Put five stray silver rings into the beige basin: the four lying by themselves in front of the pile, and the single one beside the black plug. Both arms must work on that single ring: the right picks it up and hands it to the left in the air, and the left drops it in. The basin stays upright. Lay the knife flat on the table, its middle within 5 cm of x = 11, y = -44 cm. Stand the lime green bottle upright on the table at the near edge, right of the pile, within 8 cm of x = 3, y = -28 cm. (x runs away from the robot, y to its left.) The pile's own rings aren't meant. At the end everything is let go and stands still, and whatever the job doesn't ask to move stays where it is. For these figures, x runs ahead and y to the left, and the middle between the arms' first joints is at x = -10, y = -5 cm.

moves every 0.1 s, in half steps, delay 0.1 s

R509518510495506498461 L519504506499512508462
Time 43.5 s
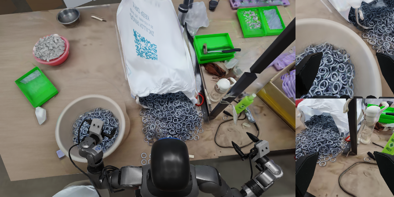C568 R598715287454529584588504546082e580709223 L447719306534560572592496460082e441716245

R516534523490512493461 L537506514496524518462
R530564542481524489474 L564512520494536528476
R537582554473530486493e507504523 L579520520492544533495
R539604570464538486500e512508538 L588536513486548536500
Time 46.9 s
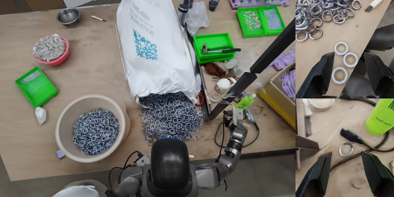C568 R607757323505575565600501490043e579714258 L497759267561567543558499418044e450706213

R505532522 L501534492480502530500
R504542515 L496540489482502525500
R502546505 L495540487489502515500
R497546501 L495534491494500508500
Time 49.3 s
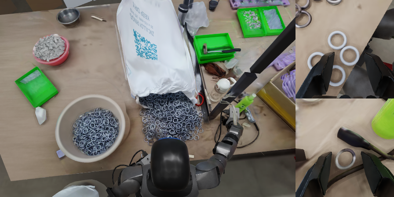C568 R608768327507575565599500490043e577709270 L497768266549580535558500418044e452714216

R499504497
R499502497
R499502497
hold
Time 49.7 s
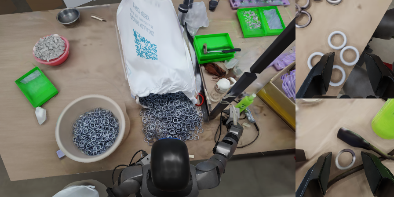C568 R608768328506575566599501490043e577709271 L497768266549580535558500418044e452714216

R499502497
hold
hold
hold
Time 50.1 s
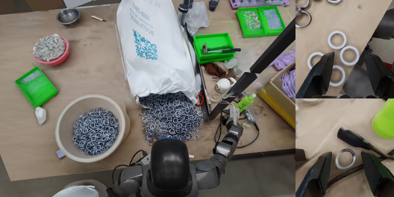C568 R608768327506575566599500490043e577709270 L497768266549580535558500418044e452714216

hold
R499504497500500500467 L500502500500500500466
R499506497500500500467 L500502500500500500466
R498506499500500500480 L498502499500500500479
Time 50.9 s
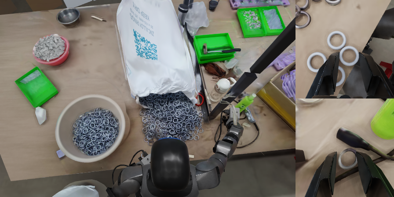C568 R609768328506575566599501489028e577708272 L497768266550580534557500418029e452713216

R498498499 L487420544510520474490
R499488502 L465402568516530470490
R500478504 L456388583521534468490
R503466508 L440380585524530480490
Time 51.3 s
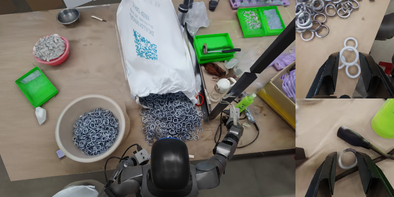C568 R608768327506576564600500490028e577710269 L491756273561574529546497411029e445709220

R506452516 L428378582524520491490
R509434519509498500490 L414382575522508505490
R512416518512496497490 L404386573520498513490
R510404491515488496490 L388410570511486516490
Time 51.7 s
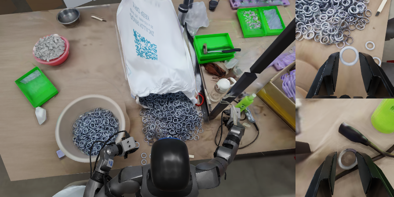C568 R608765324504579561599502490028e579712264 L478738285566569529535505406029e438705228

R503398469518480495490 L377426574504478515490
R491400446524466495490 L366462574493470510490
R478408437528456497490 L361488571489466506490
R466416434533448495490 L366530561484466506490
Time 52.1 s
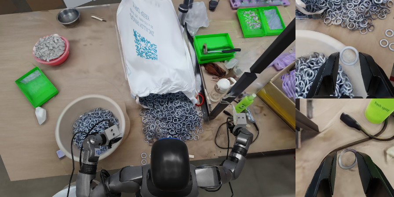C568 R608756311496579561600503502028e583712249 L458730297556576534546506411029e434699236

R458422437536442494490 L371560548482466512490
R449430447536440492490 L400584528482472516490
R448440450536438494490 L424592512482476520490
R444446460536438494490 L456576505490486517490
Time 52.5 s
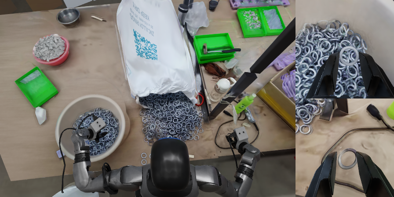C568 R599750295475572565594503533028e583710231 L439742303545583533561498421029e433698245

R441454461533440495490 L473556506496494514490
R435458469531440494490 L485524509501498507490
R432460472529440493490 L489500515506500505490
R427462483531440494490 L493486515508500501490
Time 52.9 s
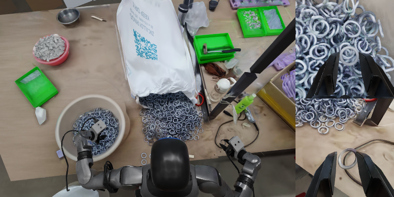C568 R587746286452563561577498563028e580709223 L435753302538588528565496424029e434702247

R422464487530440496490 L494482517510500502490
R429468497526448496490e511484496 L494482517508500501490
R437470503524458495490e518478499 L494480517508500501490
R463476505517474497490 L496482514506500501490
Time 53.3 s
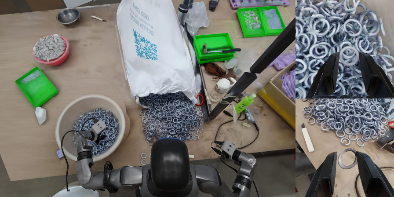C568 R575743283435557551556490582028e579709222 L435754302538588529565497424029e434702247

R483480510514488498490 L496488509
R500482509512496499490 L498494505
R503484508510498498490
R505484509510498498490
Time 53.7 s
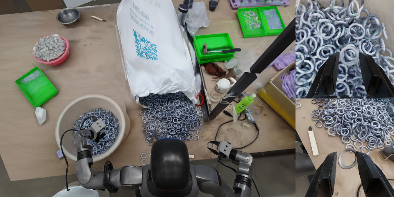C568 R570742283430555546547488587028e580707222 L434752304537587532565500424029e434702247

R505486509508498497490
R506488507508500497490
R506490505505500498490
R505494504
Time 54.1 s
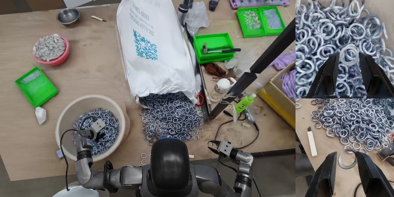C568 R570741283430555546546485587028e581707222 L434752304537587532565500424029e434702247

hold
hold
hold
hold
R482492507510494502490 L500500500500500500514
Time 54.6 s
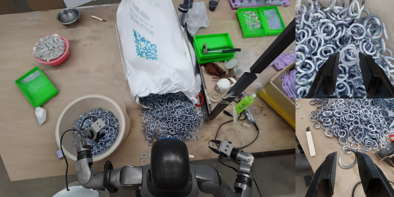C568 R571740284430554547546484587028e581707222 L434752304537587532565500424029e434702248

R464484517520490504490 L500500500500500500508
R434474530533482508490 L503484499503502499505
R413470538542476510490 L507466499
R399470545548474510490e482536525 L523444497507506494500
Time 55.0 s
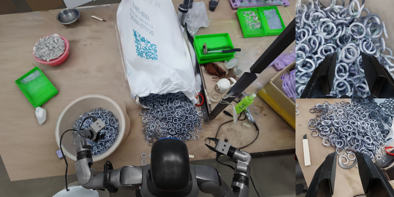C568 R566737287427547549543476587028e580709223 L434751304537588532565500424037e434701247

R392470546551474509490e478540534 L540432498511510490500
R384472549552476510490 L564424498514514484500
R379472551554476511490 L580416503514518482500
R374476556553478508490 L601412504509520480500
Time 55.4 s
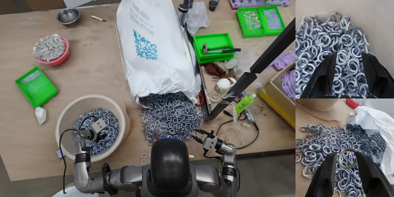C568 R547730298417523550534448579028e574718231 L440740302543584533560501420037e433697244

R374480557551480508490 L615410507505520478500
R382488553545482507490 L628420507500516476500
R395492545537484506490 L632430509494512473500
R416500531527488503490 L640456505489506466500
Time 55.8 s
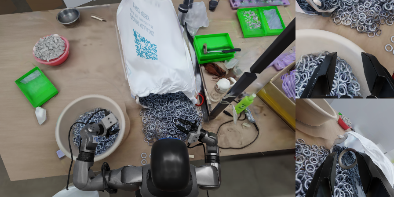C568 R529725308412504547531430564028e566726243 L457726305554578531551499414037e432694246

R431502522519490502490 L643478498483502460500
R455502508511492500490 L649504494479496453500
R471502500504492500490 L647516494477494454500
R480498496503494499490 L640526497473492462500
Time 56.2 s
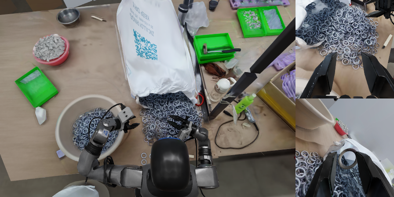C568 R519726314410496544531423556028e559728251 L486717309574561530548485413037e435698259

R480496496503494499490 L626524502475492472500
R482494496504494500490 L608530504477494483500
R482494496504494502490 L593532508480496491500
R486494496 L572534510488498497500
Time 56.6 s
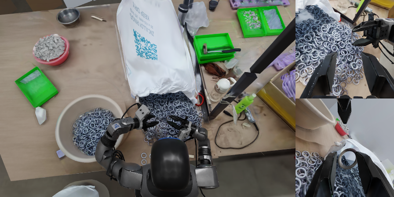C568 R518726313410496543530422555028e559728251 L507720311582550529549467419037e446712270

R490498498 L559534511494500499500
R494498499 L542526510
R497498501 L533518510
L521508503
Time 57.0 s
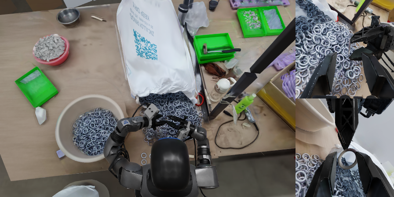C568 R517725313409496542529422556028e559728251 L516725313582551527549463421037e453716274

L515502500
L510496498
L510496498
L510494498
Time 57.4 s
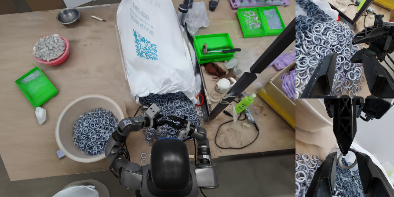C568 R517725313409496542529422555028e559728251 L517727314581552527550463422037e454716275

L511496496
L508496497
L505498498
L503498499
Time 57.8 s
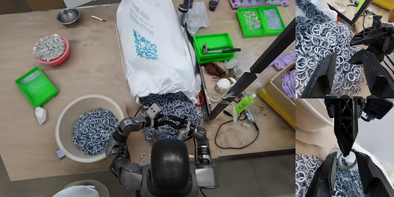C568 R517725313409496542529422555028e559728251 L518726313582551527549463421037e454716275

hold
hold
L501498498500502500463
L501498498500502500463
L501500498500500500478
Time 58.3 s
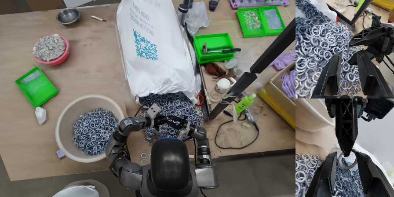C568 R517725313409496542529422555028e559728251 L518726313582551527549463421022e455716275

hold
hold
hold
hold
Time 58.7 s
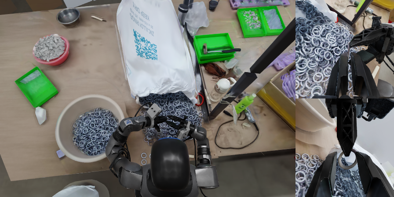C568 R517725313409496542529422555028e559728251 L518726314582551527549464421004e455716275

hold
hold
hold
R500500500500500500515
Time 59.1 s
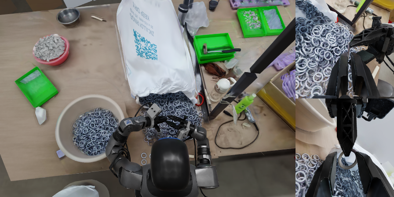C568 R517725313409496542529422555028e559728251 L518726314582551528549464421004e455716275

R500500500500500500515
R500500500500500500512
hold
hold
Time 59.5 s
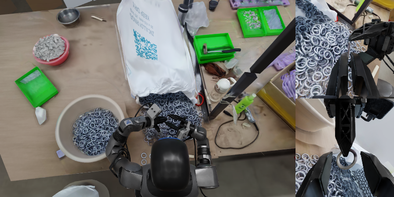C568 R517725313409496542529422555042e559728251 L518727313582551527549463421004e454716275

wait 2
R517504490496500498500 L485492500
R533506480495498498500 L469486495
R556518457481494489500 L436486496503500503497
R567524442468490484500 L413488498504502506497
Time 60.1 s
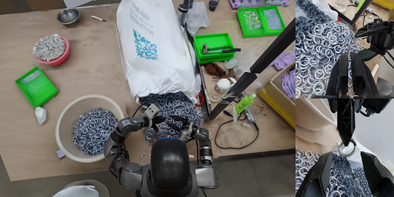C568 R521726311409499541527423558042e562727249 L515725313582551527549464421004e451715273

R566534431452490476500 L383496507504500515497
R560536430442490472500 L367498517507496518497
R551542431440494467500 L355498521503492523497
R548544432440498462500 L349496525500490529497
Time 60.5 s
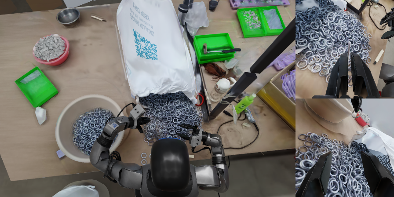C568 R533733299409525532512440579042e573721239 L494725312577558526551468420004e440706266

R544548436442504459500 L346496521499486532497
R543550438445508456500 L344504516495484535497
R539558441448514450500 L343520509496484538497
R539564441450516445500 L343528509497486540497
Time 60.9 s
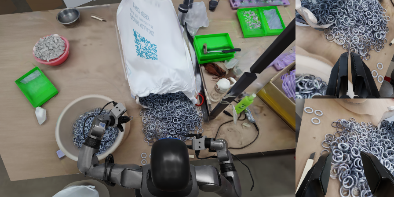C568 R539742287418554519502470595042e580714232 L469726314563572528561476424004e434694259

R532570442455520443500 L347548500499488541497
R529576441458524442500 L349558494501490542497
R523570453470524449500 L372570487500492535497
R518562464478522457500 L392570487501496531497
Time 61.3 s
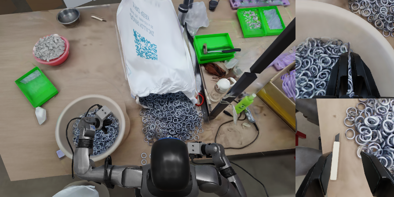C568 R542753277440579508507496600042e582710229 L445736313545584529568488428004e433691256

R514538478488514473500 L429566488499496522497
R511520490496506485500 L449556491499496517497
R512508497500502491500 L469532495500496511497
R512504499501502494500 L477512498500496509497
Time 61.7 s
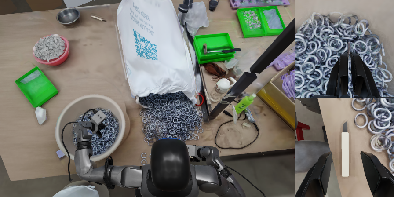C568 R543759273451587505514502599042e581711229 L437747311538588529569493428004e433695255

R512504499 L480500500501498507497
R509502500 L483500499499498506497
R508502501 L483500499499498506497
R506500501 L483498499499496506497
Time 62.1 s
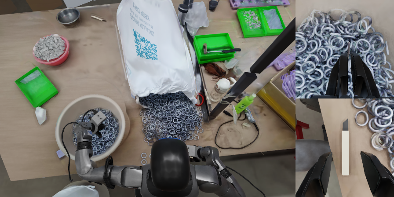C568 R544759273453588506514502599042e581711228 L436748311537588529569495428004e433696255

R504500500 L486498498
L492498499
L493496501
L496498500
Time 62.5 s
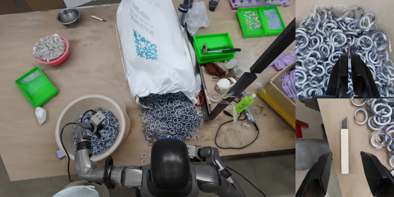C568 R544759273453588506515501599042e581711228 L434748311535589529570496429004e433696255

hold
hold
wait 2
R496512498500498500491 L500500500500500500540
R495524498500498500490 L500500500500500500540
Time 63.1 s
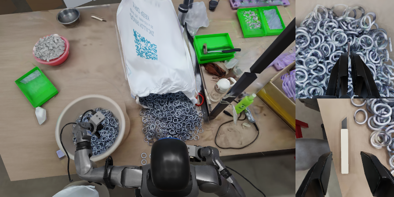C568 R544759273453588506515501599042e581711228 L434747311534589529571496429004e433695255

R493536497500498500494 L505480502502500496530
R493540497 L511460505502502495510
R495536498 L542438510508506488500
R496532498 L573430513509512480500
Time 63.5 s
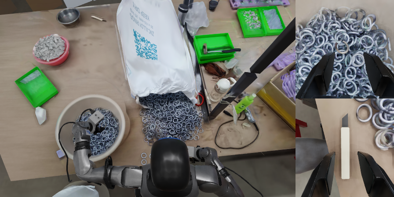C568 R544764273454589506515500599033e580712228 L434743311534589531571498429043e433693255

R496522498 L606426508514520478500
R497516497 L627428500514524478500
R496510498 L643440485514530484500
R496506498 L647448476514534489500
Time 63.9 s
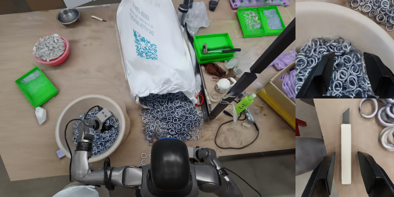C568 R544768273454589506514500599033e579713229 L450732311546583531562495422044e432689253

R496504500 L642482456510534491500
R496502498 L638506446510534493500
R496502498 L628540434505532489500
R496502498 L615564429500530489500
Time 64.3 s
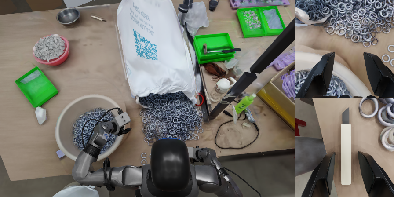C568 R544768273454589506514500599033e579713229 L474729305555579528545500411044e432690252

R496502498 L599586420497522488500
L588594416498518490500
L574594408500512496500
L567588403501508498500
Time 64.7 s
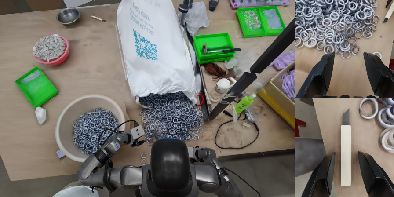C568 R544768273454588506514500599033e579713229 L490743292563575521535496407044e434701250

L552576403500504504500
L544564410502502505500
L532550429502502505500
L524540445500502504500
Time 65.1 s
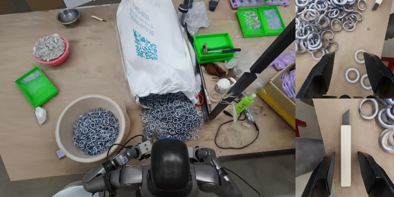C568 R544768273454588506514500599033e579713229 L496756280560577521535498406044e436708243

L520520465
L515510476
L514502482495504496500
L515498485496504494500
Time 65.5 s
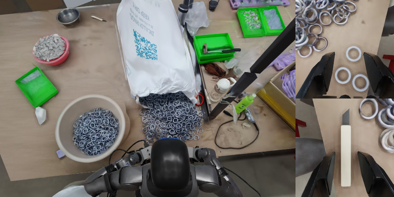C568 R544768273454588506514500599033e579713229 L497761275557579523535502407044e438710241

L516496483496502494500
L516496483496502494500
L513496486497502497500
L508496492
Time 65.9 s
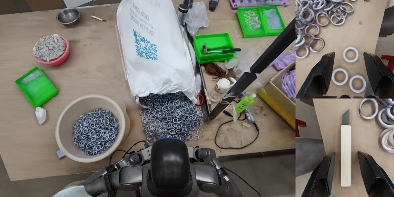C568 R544768273454588506514500599033e579713229 L499761273558579522535500406044e438710241

L504498495
hold
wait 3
L500514500499500502500
L499528502498500505500
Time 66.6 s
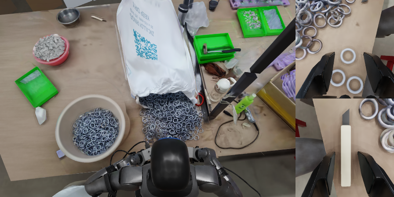C568 R544768273454588506514500599033e579713229 L499761273559578521534499406044e438711241

L497536503497500507500
L494538499498500505500
L493530497
L496522498
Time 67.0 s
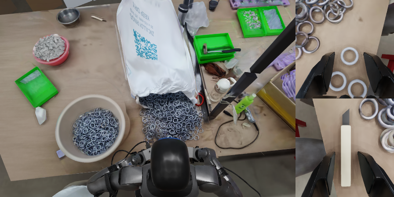C568 R544768273454588506514500599033e579713229 L499765273557580521535500406044e440713241

L499512497
L498506499
hold
hold
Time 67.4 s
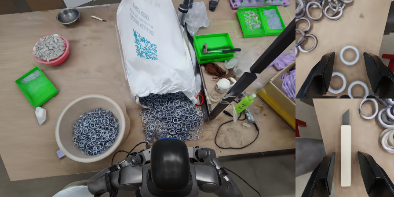C568 R544768273454588506514500599033e579713229 L499768273557580521535500406044e440714241

R501502498497500501467 L498502499499500502466
R501502498497500501467 L498502499499500502466
R502502496498502499481 L498502499499500502480
R503502497498502499488 L498502499500500500482
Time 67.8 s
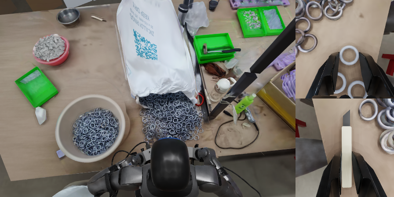C568 R543768273453588506513500599013e579713229 L499768273556580521535500406029e440714241

R503502497498502499488 L500502500500500500482
R502502496498502499488 L500502500500500500482
R502502496
R502502496
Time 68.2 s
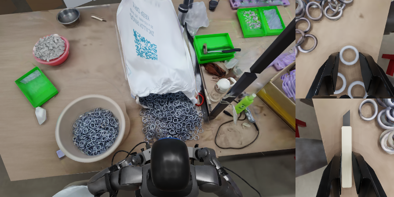C568 R543768273453588506513500599013e579713229 L499768273557580521535500406029e440714241

R502502496 L498486504
R502502496 L497470507
R503486497 L489442526500504496490
R505472498498504499490 L483420543499506488490
R520448504498514499490 L463404564499508487490
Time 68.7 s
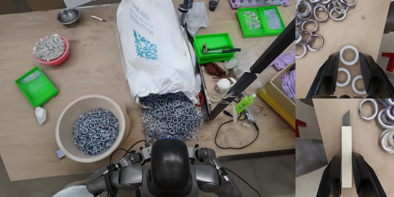C568 R544768273454588506514501599013e579713228 L497763275556581520533500406029e438710242

R533430515502526501490 L450394578500508485490
R557428523502548501490 L434386589504504486490
R578434531504562502490 L423386588502500490490
R593448537504572502490 L413386582504496495490
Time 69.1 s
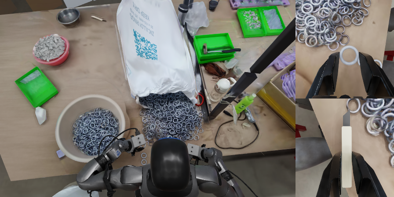C568 R551758274456589513533502594013e580710225 L486748286560579515529495404029e433698246

R597460539504576502490 L407384581507492499490
R600472540504578500490 L389400573507486503490
R605482536501578498490 L375412569508480508490
R608488537501580498490 L358454553504474515490
